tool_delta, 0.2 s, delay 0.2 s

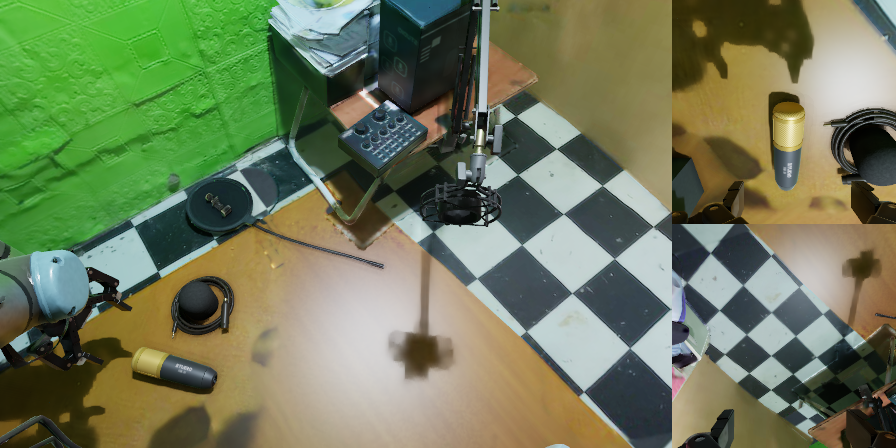R 421 279 180, 7 89 46, -99 0 16, 88. L -386 680 176, 38 91 -17, 22 9 97, 87. Camera 842, -2 87 49, 100 3 0

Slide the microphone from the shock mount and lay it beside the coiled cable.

R500500500500500500501 L500501497500500500501
